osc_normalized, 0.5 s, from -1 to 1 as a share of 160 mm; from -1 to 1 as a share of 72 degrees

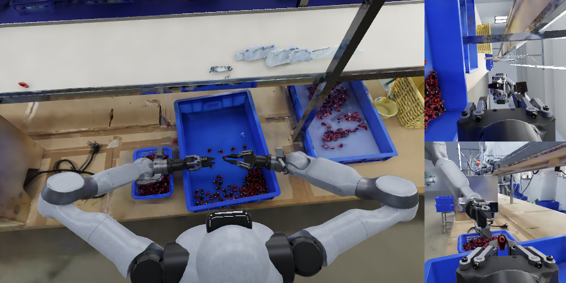R 412 -50 237, 25 96 -13, 97 -25 0, 17. L 402 9 246, 4 -100 -1, 1 -1 100, 43. Camera -35 32 1252, 47 -3 -88, -9 -100 -2

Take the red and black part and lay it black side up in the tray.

[-0.025, 0.018, 0.058, 0.026, -0.007, -0.006, 0.79, 0.003, -0.033, 0.002, -0.003, -0.005, -0.003, 0.06]
